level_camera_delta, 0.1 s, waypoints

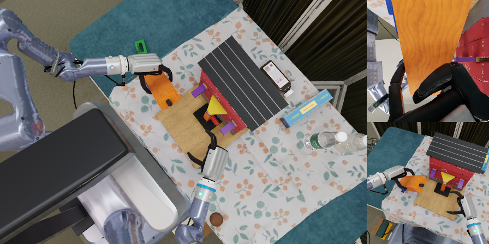R 56 969 79, -67 28 69, 61 -33 72, 93, tips -34 39 129, -36 147 138, -33 84 80, -50 84 71, -68 90 65. L -82 943 279, 53 32 -79, 84 -4 55, 76, tips 48 46 130, 50 138 139, 39 83 80, 54 85 69, 70 91 59. Camera 1108, 0 99 16, 100 0 0

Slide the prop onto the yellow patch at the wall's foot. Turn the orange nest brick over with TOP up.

R504487492503505525506t500501500i500499500r500500500 L532489463477496492454t500500500i500499500
